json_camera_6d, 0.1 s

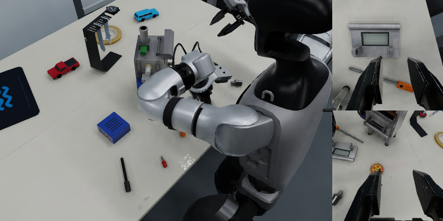R 161 -262 892, -77 55 33, -45 -83 34, 43. L 112 -26 838, 25 51 82, 39 72 -57, 32. Camera 711, 0 -61 -79
{"right": {"position": [0.161, -0.262, 0.892], "rotation": [-0.463, -0.115, -0.879, -0.448, -0.826, 0.343], "gripper": 0.043}, "left": {"position": [0.112, -0.026, 0.838], "rotation": [0.886, -0.463, 0.023, 0.392, 0.721, -0.571], "gripper": 0.032}}

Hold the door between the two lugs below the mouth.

{"right": {"position": [0.161, -0.262, 0.892], "rotation": [-0.463, -0.114, -0.879, -0.447, -0.826, 0.343], "gripper": 0.044}, "left": {"position": [0.112, -0.024, 0.843], "rotation": [0.887, -0.461, 0.023, 0.392, 0.725, -0.566], "gripper": 0.032}}
